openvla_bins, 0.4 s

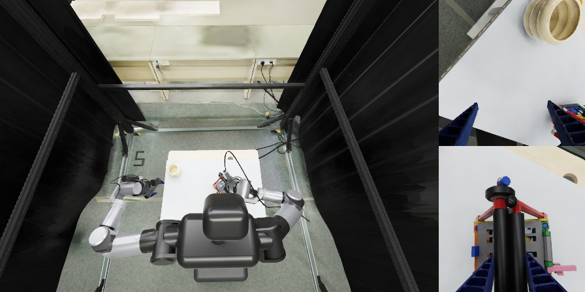R 58 262 1248, -32 -1 95, 83 -49 28, 36. L -415 291 1216, 27 18 95, 60 -80 -2, 85. Camera 1440, 1 -42 -91

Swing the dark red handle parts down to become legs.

120 133 126 127 129 128 0 128 128 128 128 128 128 210
